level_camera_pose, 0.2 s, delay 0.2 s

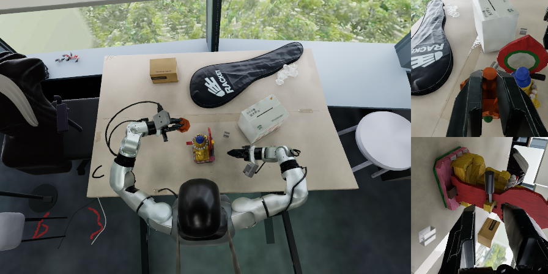R 104 903 244, -86 49 13, -50 -87 -3, 25. L -96 787 334, 87 38 33, 31 10 -94, 12. Camera 1039, 0 94 33, 100 0 0
R526726311414549513450413497025 L476697333587538533531510406012

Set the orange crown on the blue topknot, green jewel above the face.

R526726311414549513450413497026 L485698325590542513513503401000
